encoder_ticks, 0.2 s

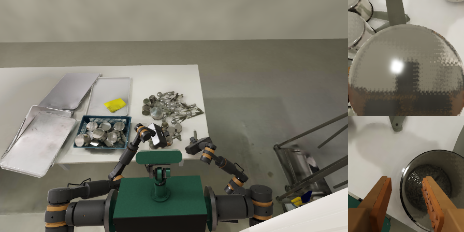R joints 153 -87 39 115 21 -108 -146, 429 -187 83, 46 24 -86, 48 -87 1, 24. L joints -136 -119 131 -92 -10 96 22, 481 -29 77, 17 -54 -82, -95 -30 0, 66. Camera -163 -27 1265, 57 -4 -82, -4 -100 2
3788,1057,2495,3355,2284,820,385,24,499,698,3537,1001,1936,3141,2296,66

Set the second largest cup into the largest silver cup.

3790,1057,2500,3359,2288,818,385,23,498,695,3537,997,1938,3145,2290,58
